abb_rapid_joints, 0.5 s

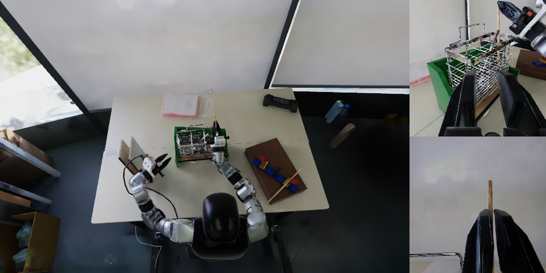R joints -60 -6 30 27 22 -13 -34, 454 -5 304, 87 6 48, 10 -99 -6, 4. L joints -25 44 37 -7 -28 47 -72, 317 215 248, 68 -73 -1, -73 -68 2, 21. Camera -99 42 1175, 49 0 -87, -3 -100 -2
T_ROB_R: MoveAbsJ [-60.3,-6.4,30.1,27.4,21.5,-12.9,-34.2], vmax, fine, tool0;
T_ROB_R: g_MoveTo 4.0;
T_ROB_L: MoveAbsJ [-25.4,44.4,37.3,-6.8,-28.4,47.1,-71.7], vmax, fine, tool0;
T_ROB_L: g_MoveTo 20.9;

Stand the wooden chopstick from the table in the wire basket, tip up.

T_ROB_R: MoveAbsJ [-60.0,-6.0,30.1,28.1,21.3,-13.8,-34.2], vmax, fine, tool0;
T_ROB_R: g_MoveTo 22.3;
T_ROB_L: g_MoveTo 21.6;
